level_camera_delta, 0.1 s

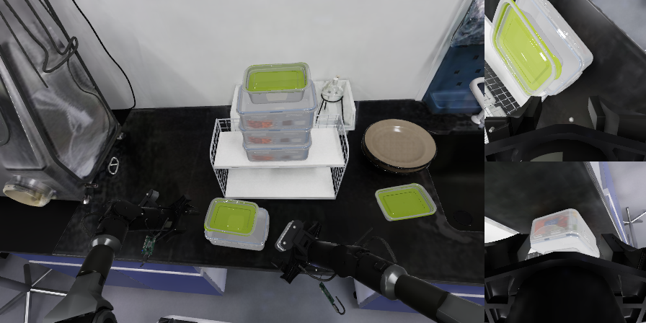R 28 703 237, -54 74 40, -59 0 -80, 85. L -249 673 317, 44 84 32, -69 55 -47, 61. Camera 813, -10 79 61, 99 13 0

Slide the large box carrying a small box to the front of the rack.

R494482509508501503501 L489486488542539526509
